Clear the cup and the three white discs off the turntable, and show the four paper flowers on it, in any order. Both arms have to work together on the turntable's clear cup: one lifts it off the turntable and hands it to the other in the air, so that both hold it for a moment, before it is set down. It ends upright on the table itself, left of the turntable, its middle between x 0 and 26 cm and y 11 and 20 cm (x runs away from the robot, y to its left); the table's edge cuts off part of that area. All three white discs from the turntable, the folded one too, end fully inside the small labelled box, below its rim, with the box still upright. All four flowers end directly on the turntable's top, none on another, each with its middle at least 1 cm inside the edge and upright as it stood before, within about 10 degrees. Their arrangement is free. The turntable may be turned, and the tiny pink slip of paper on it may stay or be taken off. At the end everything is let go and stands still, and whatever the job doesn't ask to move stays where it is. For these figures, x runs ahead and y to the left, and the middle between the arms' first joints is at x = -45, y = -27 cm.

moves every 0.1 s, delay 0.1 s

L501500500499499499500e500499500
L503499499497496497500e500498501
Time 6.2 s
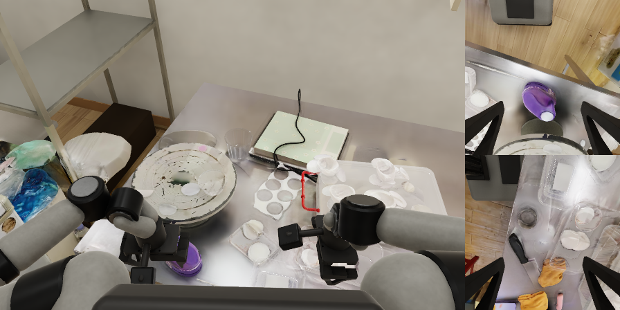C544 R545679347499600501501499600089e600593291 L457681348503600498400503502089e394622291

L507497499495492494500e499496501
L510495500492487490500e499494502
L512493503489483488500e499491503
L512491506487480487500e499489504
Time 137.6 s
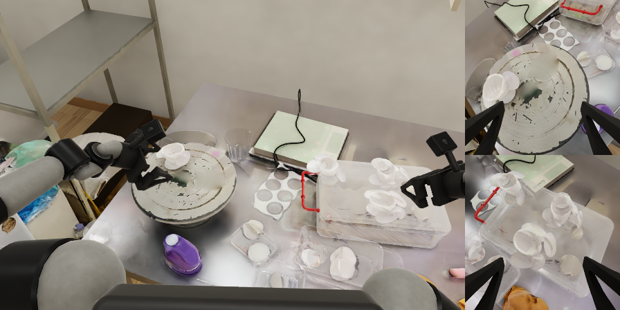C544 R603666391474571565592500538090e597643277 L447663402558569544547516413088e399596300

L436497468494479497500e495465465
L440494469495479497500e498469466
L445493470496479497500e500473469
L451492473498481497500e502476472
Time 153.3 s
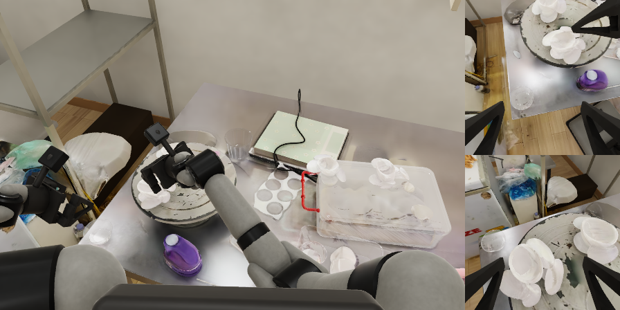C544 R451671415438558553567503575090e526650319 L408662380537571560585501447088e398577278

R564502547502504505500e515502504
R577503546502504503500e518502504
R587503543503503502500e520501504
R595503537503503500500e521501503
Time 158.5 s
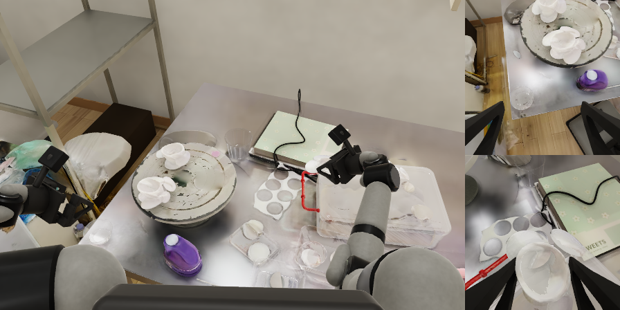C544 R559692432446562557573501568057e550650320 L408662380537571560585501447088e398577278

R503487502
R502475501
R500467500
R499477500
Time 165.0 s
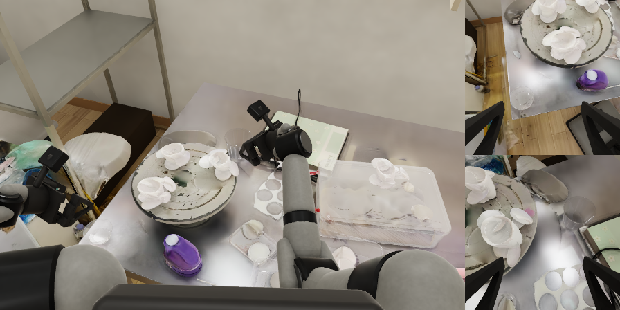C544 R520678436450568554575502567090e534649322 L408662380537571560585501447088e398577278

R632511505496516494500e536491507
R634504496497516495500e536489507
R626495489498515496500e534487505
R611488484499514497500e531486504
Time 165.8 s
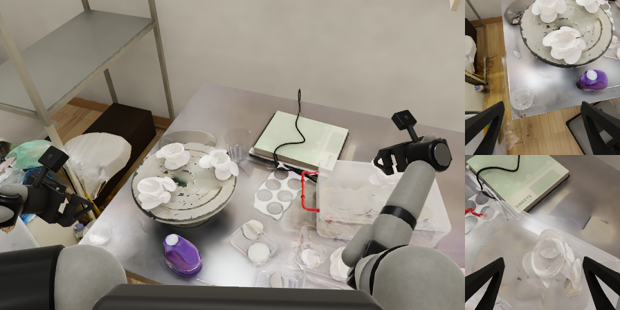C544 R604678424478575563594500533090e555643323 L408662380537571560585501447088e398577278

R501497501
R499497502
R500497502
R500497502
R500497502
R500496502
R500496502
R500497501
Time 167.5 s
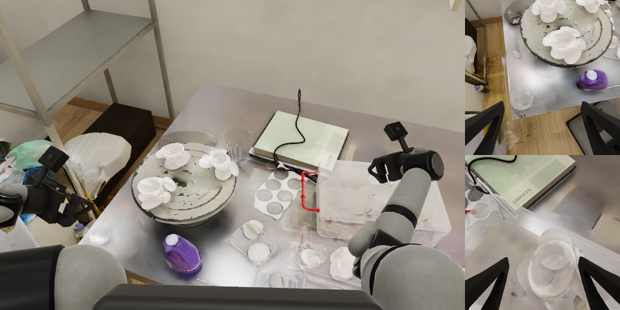C544 R599692428476574562594501535079e558638325 L408662380537571560585501447088e398577278

R504502503
R503499502
R503498501
R503499501500501499495
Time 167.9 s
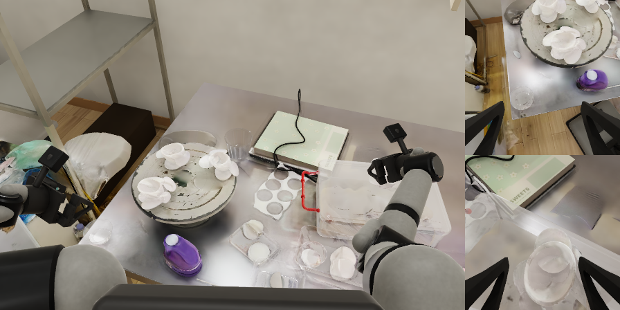C544 R599693429476574562594501535079e559637326 L408662380537571560585501447088e398577278

R503498501500501499495
R503498501500501499492
R503498501501501499492
R503498502501501499492
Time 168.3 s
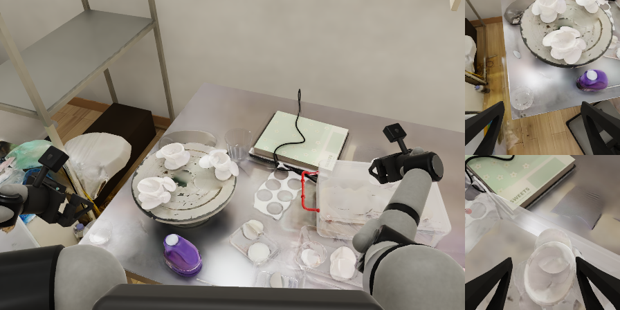C544 R599693429476574562594501535067e559636326 L408662380537571560585501447088e398577278

R503498501501501500492
R503499501500501500492
R503499501500501500492
R503498501501501499492
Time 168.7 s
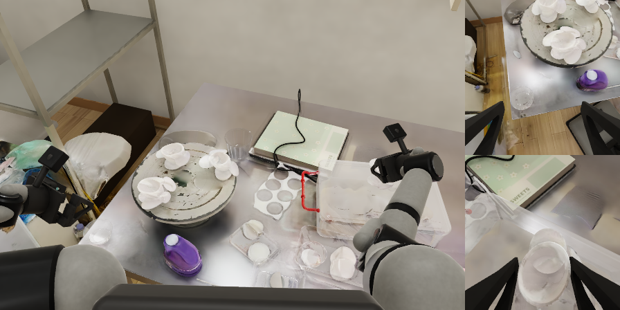C544 R599693429475575562594502535054e559636326 L408662380537571560585501447088e398577278

R503497501501501499492
R503497501501501499492
R503499500500501499495
R503499500500501499506
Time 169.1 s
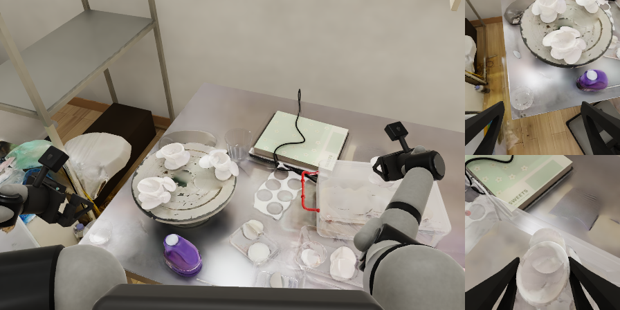C544 R600691429476574563594500535053e559636326 L408662380537571560585501447088e398577278

R503495500
R502490500
R501477500
R500469500
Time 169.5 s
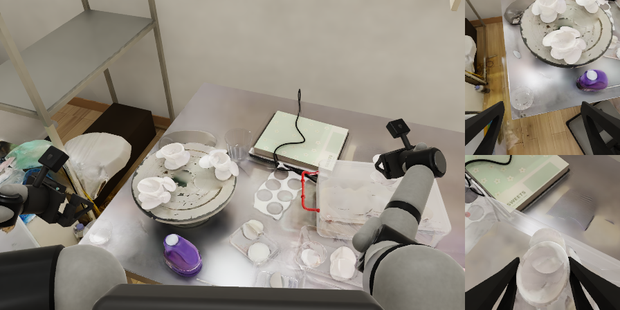C544 R601687429478574563594499534053e558637326 L408662380537571560585501447088e398577278

R500479500
R500494500
R499502499
R500503499
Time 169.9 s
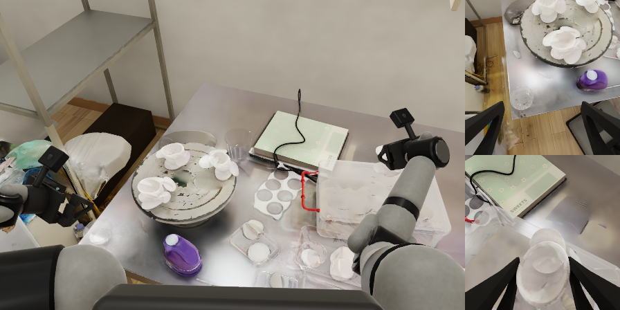C544 R601681429478574563594499534053e555639326 L408662380537571560585501447088e398577278

R500502499
R500502499
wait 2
R487497496500498500500
R473493493500497500500
R462492492500496501500
R461495491500496502500
R466495490500496501500
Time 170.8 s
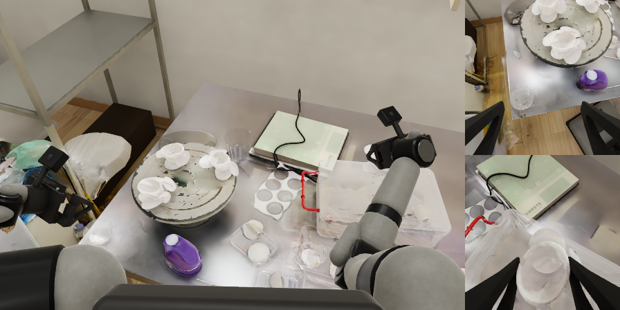C544 R588677427474574562592499539053e548646323 L408662380537571560585501447088e398577278

R467494491499496500500
R466493491500497500500
R466492491500497501500
R466494490500497501500
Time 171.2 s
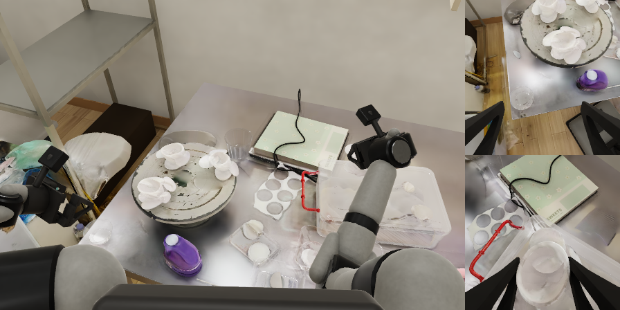C544 R574674424471574560590499544053e541652320 L408662380537571560585501447088e398577278

R467494491500496501500
R466494491500496501500e496512489
R468493490500497500500e499512489
R470494490500497500500
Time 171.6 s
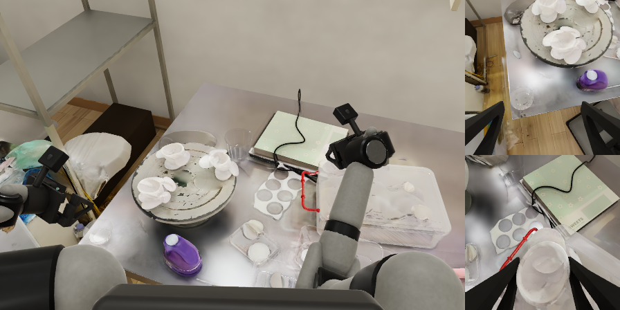C544 R558670422466574559587500550053e536656317 L408662380537571560585501447088e398577278

R472495490499497500500
R469495490499497500500
R466492491500496500500
R468493491501497501500e505507492
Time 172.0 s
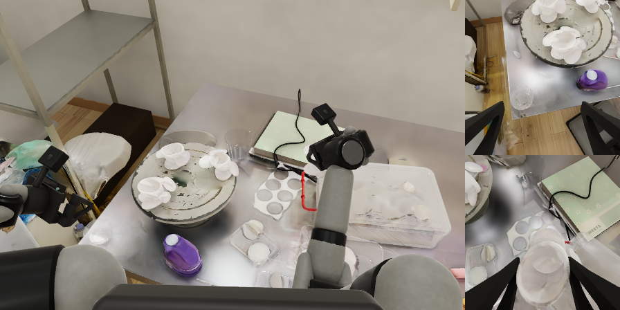C544 R545668419465575556584499554053e534658314 L408662380537571560585501447088e398577278

R468495491500497501500e509506493
R471496491500497499500
R473495491500498499500
R469495491500497500500
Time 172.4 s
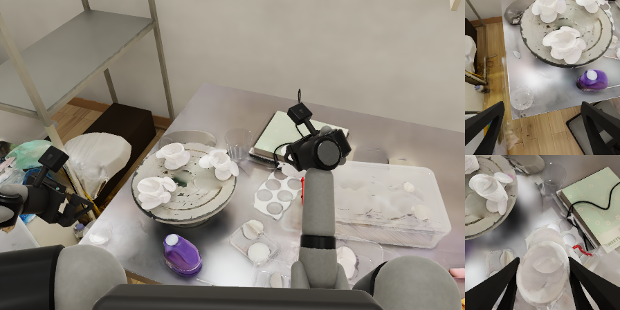C544 R531665416461574554581500558053e535660312 L408662380537571560585501447088e398577278

R468495491500496500500e508501498
R468496491500496500500e511500500
R471496493501497499500
R472493495502498499500
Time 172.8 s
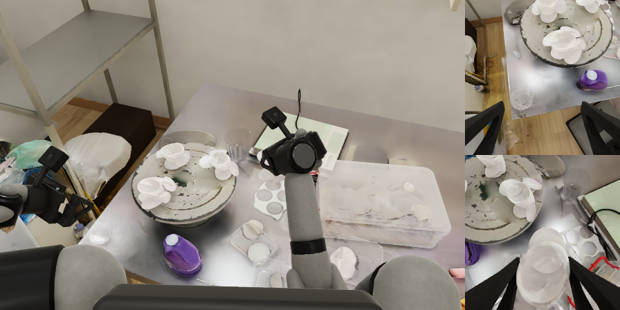C544 R516665412456575550577502564053e535660311 L408662380537571560585501447088e398577278

R469493494502498499500
R469496494501498499500e501497503
R468497494501497500500e501496504
R470500494501497499500
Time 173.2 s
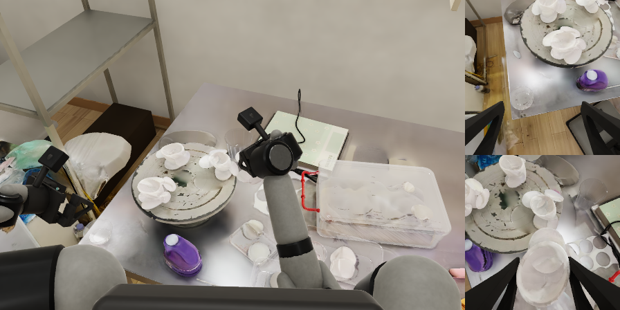C544 R501663409453574549573502568053e533660311 L408662380537571560585501447088e398577278

R470501494501498499500
R467503493500497499500
R467505493500497500500
R469510493500497500500
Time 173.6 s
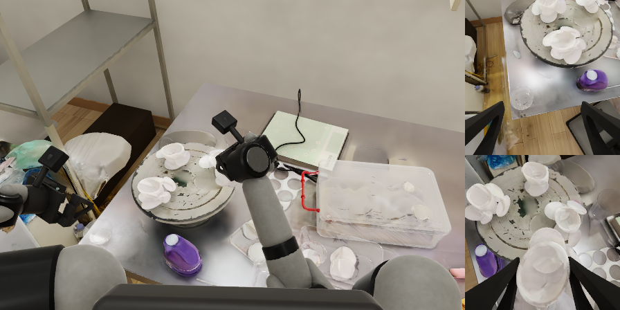C544 R488664406452574547570500571053e529659311 L408662380537571560585501447088e398577278

R468513493500497500500
R470518494500497500500
R473522494500497500500
R482529495500496500500
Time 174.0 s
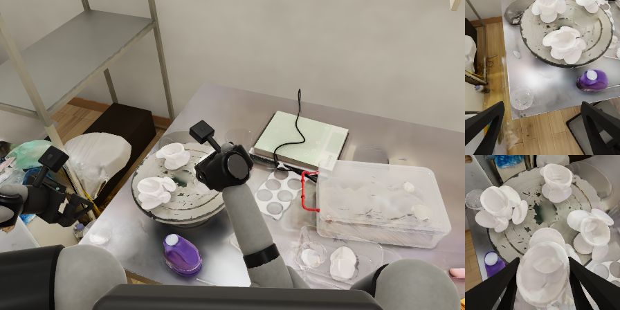C544 R476671404450574545567500574053e523660308 L408662380537571560585501447088e398577278

R488534496500496500500
R496531499
R501526501
R502516502
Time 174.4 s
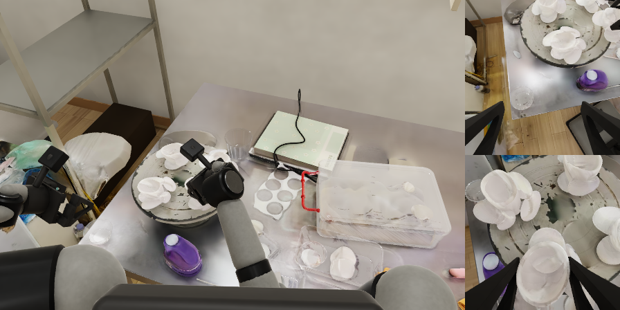C544 R472682403449575542563500577053e520662303 L408662380537571560585501447088e398577278

R501512501
R501508502
R502507502
R502503502
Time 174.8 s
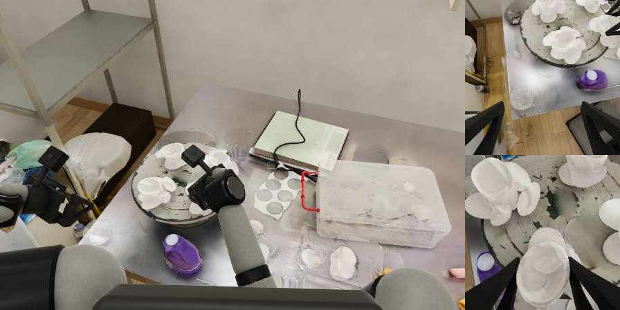C544 R472685403448574542563500577053e519663302 L408662380537571560585501447088e398577278

R502502502
R502501502500501500522
R502502502500501500522
R502502502500501500513
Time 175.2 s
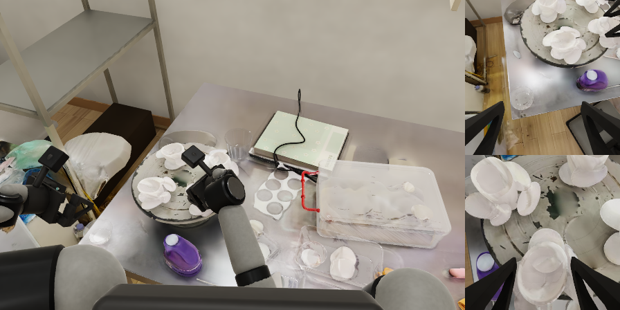C544 R472686403448574542563500577073e519663302 L408662380537571560585501447088e398577278

R502502502
R502501502
R502501502
R501501501
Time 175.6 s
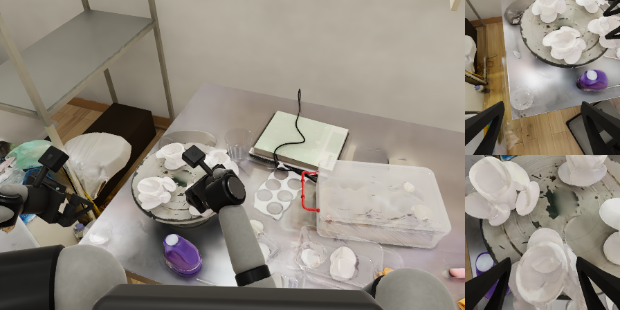C544 R472686403448574542564500577074e519663302 L408662380537571560585501447088e398577278

hold
R501501501
R503490499
R505479498
R508471496501500500516
R509469495502499500516
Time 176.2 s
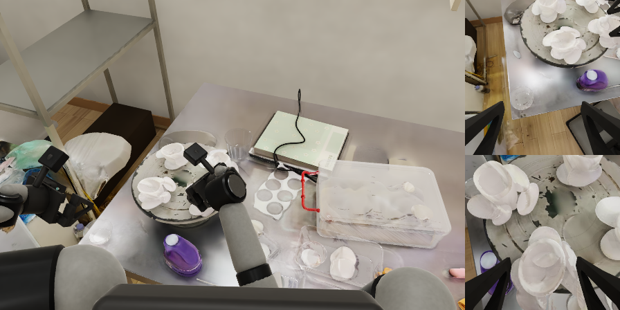C544 R473680402448574543565501576082e521663303 L408662380537571560585501447088e398577278

R514471496501500499509
R518471499
R521467502
R523468501
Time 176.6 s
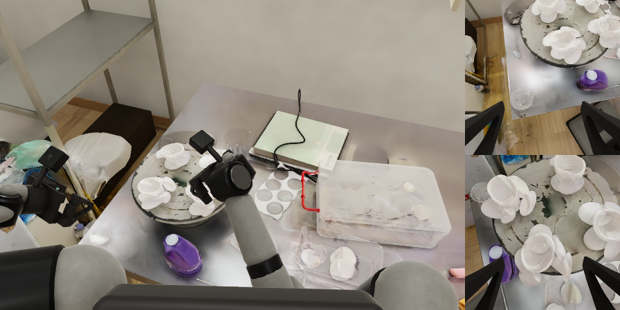C544 R479669400448574542564501577090e528661307 L408662380537571560585501447088e398577278

R523469501
R524470502
R519466502
R515463502
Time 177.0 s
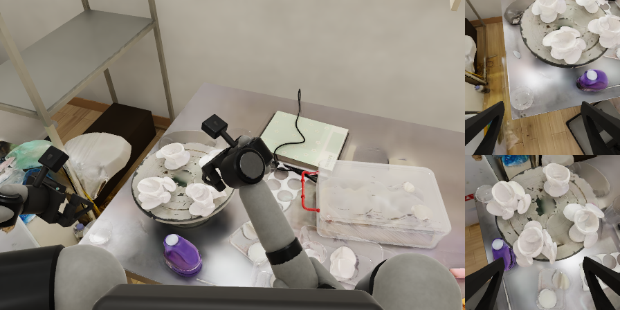C544 R487658400448575542564501577090e537657313 L408662380537571560585501447088e398577278

R509475502e524481517
R504488501e514490508
R503498501
hold
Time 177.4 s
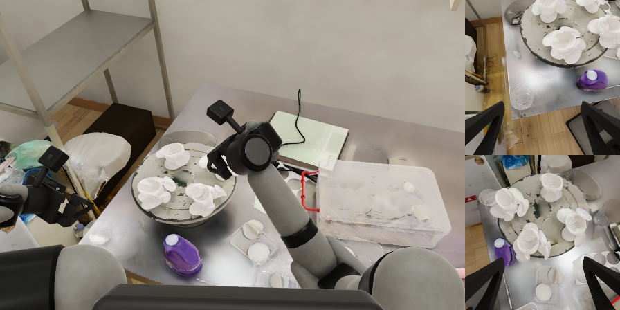C544 R490652400448574542564500577090e543652318 L408662380537571560585501447088e398577278

hold
hold
hold
hold
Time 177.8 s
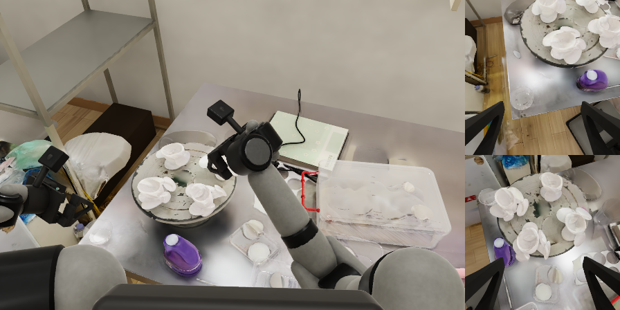C544 R490652400448574542564500577090e543652318 L408662380537571560585501447088e398577278

hold
hold
hold
hold
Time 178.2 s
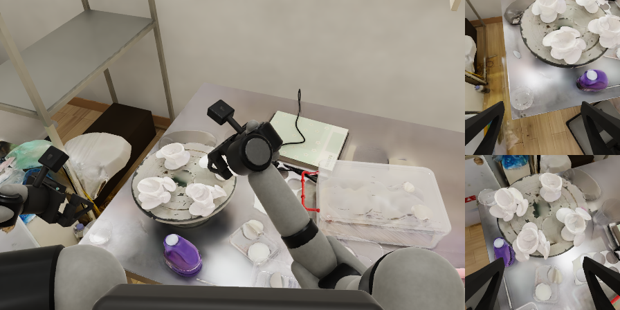C544 R490651400448574543564500577090e543652318 L408662380537571560585501447088e398577278

hold
hold
hold
hold
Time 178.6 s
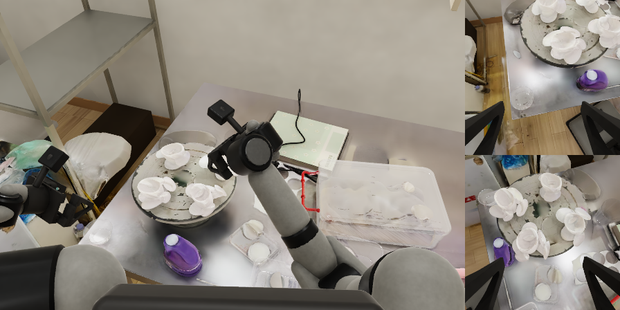C544 R490651400449574543564500577090e543652318 L408662380537571560585501447088e398577278

done
